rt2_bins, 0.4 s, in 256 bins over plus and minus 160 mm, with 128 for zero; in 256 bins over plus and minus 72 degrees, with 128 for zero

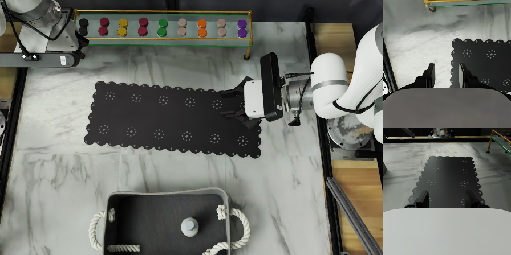R 39 -163 105, 0 94 -34, 100 -1 0, 52. L 138 246 194, 0 0 -100, -4 -100 0, 39. Camera -340 -81 978, 34 1 -94, 1 -100 -1

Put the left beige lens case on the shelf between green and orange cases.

0 128 128 128 128 128 128 104 128 128 128 128 128 128 141
